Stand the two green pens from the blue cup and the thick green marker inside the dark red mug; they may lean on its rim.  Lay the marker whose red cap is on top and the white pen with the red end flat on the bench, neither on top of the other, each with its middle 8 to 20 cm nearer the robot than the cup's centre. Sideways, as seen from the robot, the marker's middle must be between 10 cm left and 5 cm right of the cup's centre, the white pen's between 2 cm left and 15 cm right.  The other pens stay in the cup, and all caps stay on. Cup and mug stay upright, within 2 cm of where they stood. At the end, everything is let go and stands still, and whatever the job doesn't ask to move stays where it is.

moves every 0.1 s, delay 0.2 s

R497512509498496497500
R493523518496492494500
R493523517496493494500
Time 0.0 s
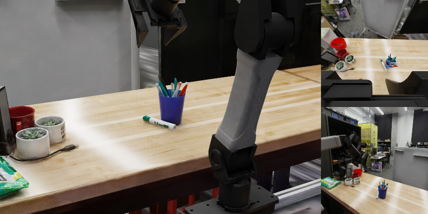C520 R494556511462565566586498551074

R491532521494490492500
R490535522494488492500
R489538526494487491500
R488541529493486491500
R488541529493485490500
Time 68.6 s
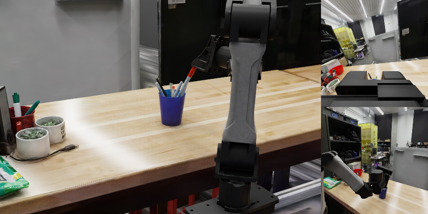C520 R525572545438494578576519562007

R501488482499490481493
R494508484497488477493
R492520484495487475493
R491523482495486474493
R488520482497485474493
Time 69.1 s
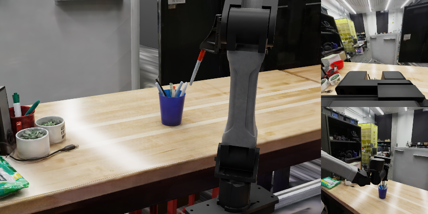C520 R528565542433507574574503567007

R488521482497485474493
R490526483496486474493
R493530485495487473493
R496530485495488472493
R497528486496489472493
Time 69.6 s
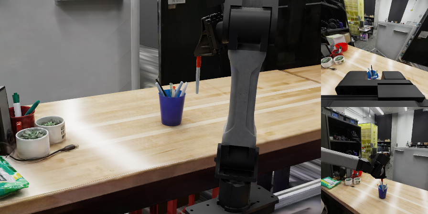C520 R523571538427533560557482580007

R498525486497489472493
R498524487498489472493
R500523489498489472493
R500522490498489471493
R501521491498489471493
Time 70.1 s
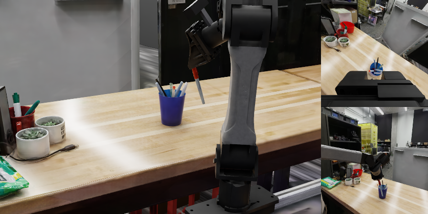C520 R520578534432556548538471588007

R502521491499489471493
R503520491499489472493
R503520492499490472493
R502519493499490472493
R502519494500489472493
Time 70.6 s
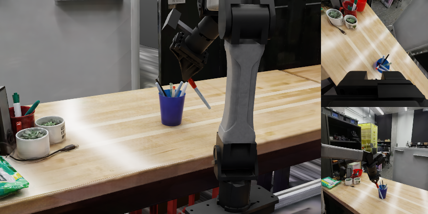C520 R517586531448578536513466593007

R502519494500489472493
R503519495501490472493
R502520495500490472493
R501522494500490472493
R501525492499490472493
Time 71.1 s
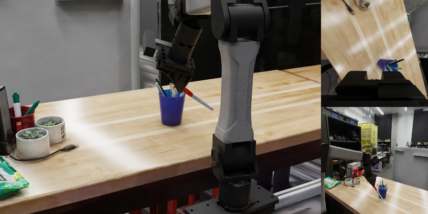C520 R514593528470591528487467593007

R501527490499490472493
R502530488498490472493
R501534487498490471493
R500535487498490471493
R498535487499491473493
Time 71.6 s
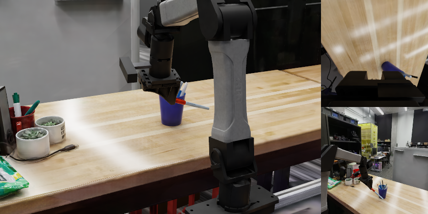C520 R510602525497597524463477590007

R498533489500492477493
R499528492501494481493
R502518497502497488493
R503515501502500492493
R504515502501501495493
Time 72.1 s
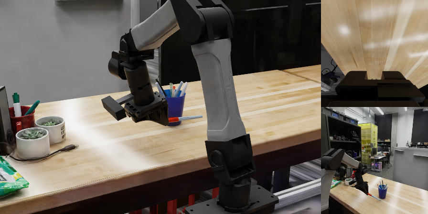C520 R507614520523595521446495584007

R503517502500501496493
R501516501
R500513502501501499493
R498512503501501499493
R498513503
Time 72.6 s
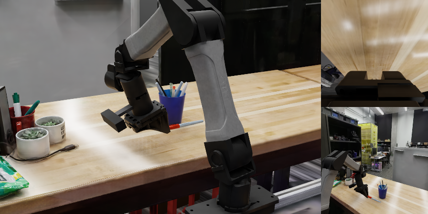C520 R508618519529594518446500584007

R497513503501501499493
R496509504
R496505505503501501493
R495502506504501502493
R495500506504501502493
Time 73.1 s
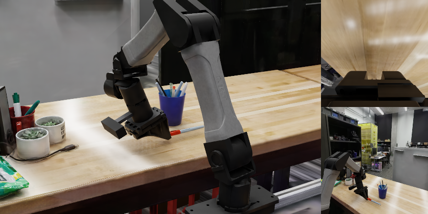C520 R509623518532594514446506584007

R495500507504501502493
R495500506504501502493
R496501506504501502493
R497501504503501502493
R498501503
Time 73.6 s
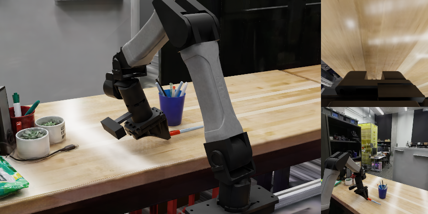C520 R508623519532594516447504585007

hold
hold
hold
hold
hold
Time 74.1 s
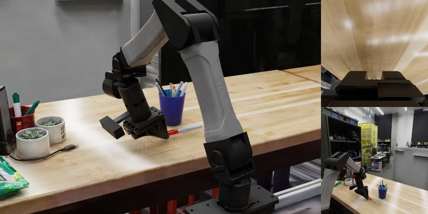C520 R507623520530594518447501585007

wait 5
R501501499500500500517
R501500499500500500517
R501500499500500500515
hold
hold
hold
hold
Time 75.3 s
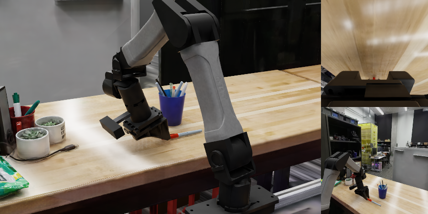C520 R507623520530594518447501585024

R502483500500500503500
R502464501501501506500
R503457503504503514500
R502453505506504521500
R504461507506505526500
R506475504504504527500
R503488504504503527500
R498491506505502528500
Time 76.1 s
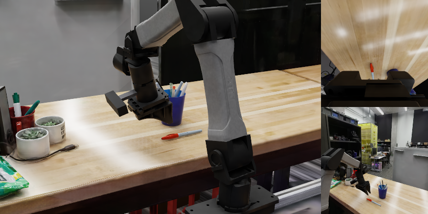C520 R510610522512596524456483588024

R494487509507502530500
R492483512509502531500
R492481513511502531500
R492481513511501531500
R492481513511501531500
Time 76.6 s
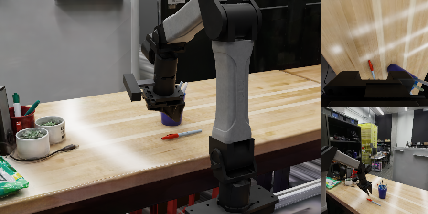C520 R513609523485594530472467590024

R492479514511502531500
R491478514511502531500
R491476513512502531500
R492476512512503532500
R493475512512503532500
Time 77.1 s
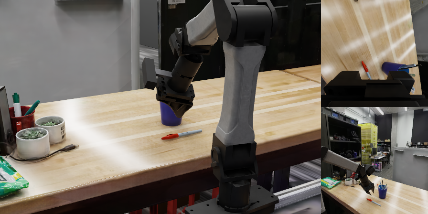C520 R515607527459582540492453588024

R494473513512503531504
R494471513513503531500
R494470513513503531500
R494469512513503531500
R495468513514502530500
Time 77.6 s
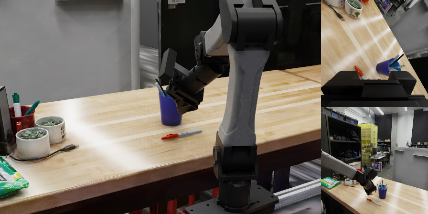C520 R516605530438557553521447582028

R496466512514502530500
R498464512515503530500
R499464512515503530500
R499466512514503528500
R500469512513502527500
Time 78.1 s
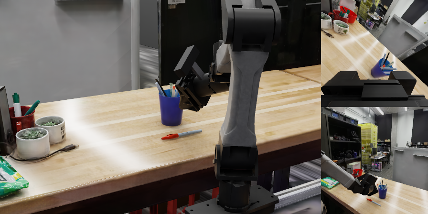C520 R516601533429527565547450573028

R499473508510500519500
R498476505509499512500
R498477503508498506500
R498485501505498503500
R499493498502498502500
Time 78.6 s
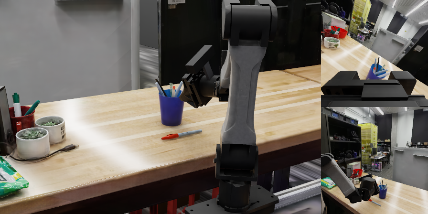C520 R516595537428508569558454567028

R499497498501498501500
R500498498
hold
hold
hold
